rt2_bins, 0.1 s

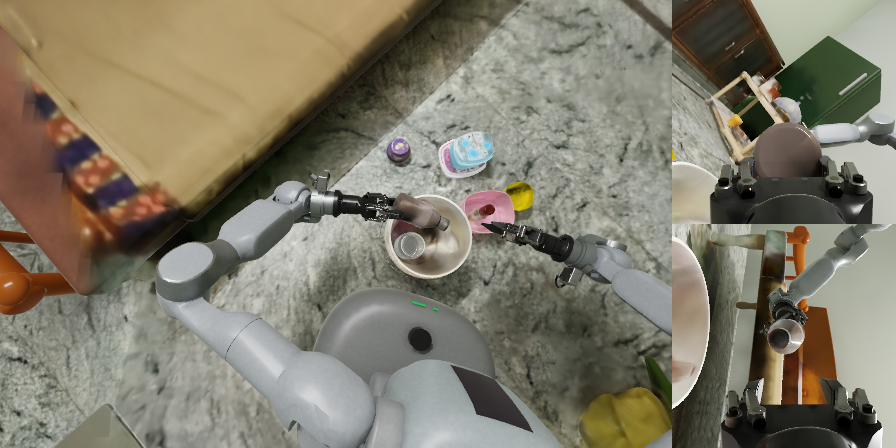R 440 -39 428, 0 100 0, -7 0 100, 63. L 408 168 427, 24 -97 3, -59 -12 80, 57. Camera 213 280 1305, 11 5 -99, 33 -94 -1

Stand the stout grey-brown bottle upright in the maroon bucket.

0 128 128 128 128 128 128 88 132 125 128 124 129 130 210
